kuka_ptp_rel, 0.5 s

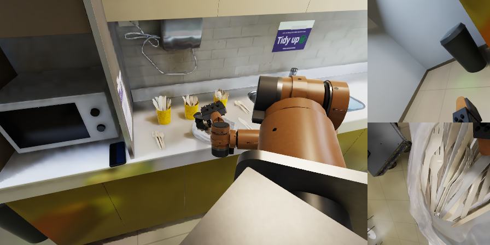R joints 89 -76 79 91 -55 -78 -109, 545 -718 21, -20 0 -98, -18 98 4, 33, tips -97 -78 145, -92 -109 147, -68 -127 146, -37 -90 43, -19 -109 34. L joints -84 -73 -134 33 -72 -84 41, 565 510 -243, 86 31 -41, 31 -95 -8, 151, tips -95 46 167, -183 208 115, -160 232 110, -37 90 43, -18 109 35. Torso joints 608. Base. Head -45 38. Camera 77 -41 689, 56 -55 -61, -71 -71 -1

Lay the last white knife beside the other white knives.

R: PTP_REL {A1 -1.77, A2 0.84, A3 1.63, A4 0.95, A5 1.51, A6 3.19, A7 1.46}
R: GRIP(31.9)
R: SET_index({index_x -0.6, index_y -0.3, index_z -1.0})
R: SET_middle({middle_x 1.3, middle_y 1.3, middle_z 0.8})
